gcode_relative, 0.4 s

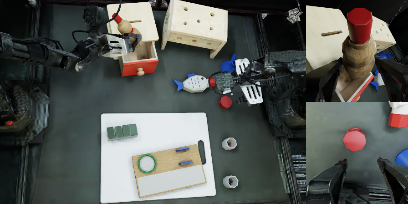R 52 -244 61, -2 -1 -100, 99 13 -3, 51. L 198 117 152, 62 -71 -32, -40 -65 65, 52. Camera -252 200 863, 32 -18 -93, -6 -98 17

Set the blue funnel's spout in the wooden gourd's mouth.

T1 G91 G1 X18.1 Y-20.2 Z2.4 A-0.7 B0.6 C-15.6 S40.0
T2 G91 G1 X-0.1 Y-0.2 Z0.3 A0.0 B0.0 C0.0 S39.5
